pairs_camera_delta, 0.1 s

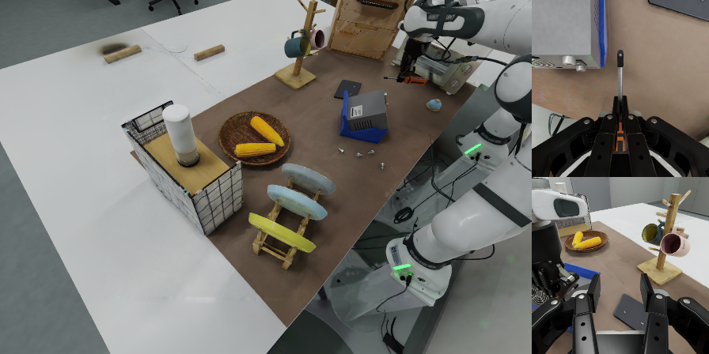R 600 -588 953, -97 25 1, -20 -81 55, 48. L 544 -398 973, 3 54 84, 21 -83 52, 5. Camera 743, 8 -55 -83

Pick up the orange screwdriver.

R: position x=-4 y=+43 z=-20 rotation rx=+0.9 ry=-0.3 rz=+1.3 | L: position x=-23 y=-11 z=-48 rotation rx=-0.8 ry=-2.2 rz=-9.4 grip=-5
